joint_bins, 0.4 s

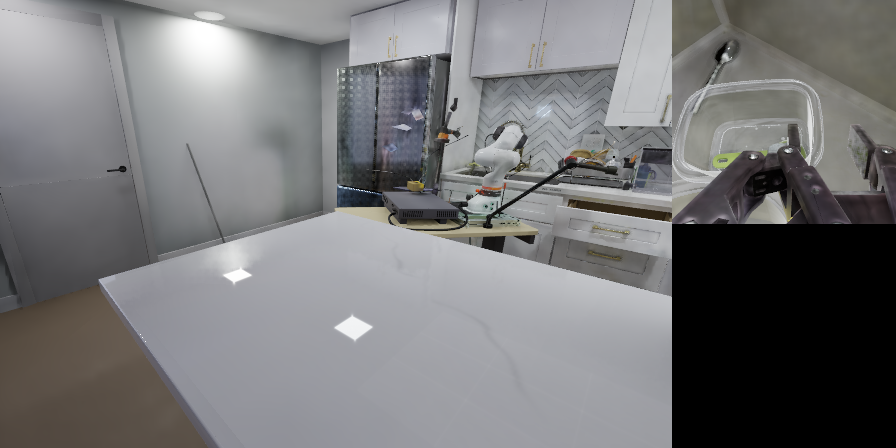R joints 38 55 24 -79 -40 76 -4, 380 354 -113, -7 -81 -58, -98 17 -12, 40. Camera -1255 -1826 404, 13 94 -31, 99 -14 0

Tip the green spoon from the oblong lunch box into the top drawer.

118 128 126 104 124 147 136 118
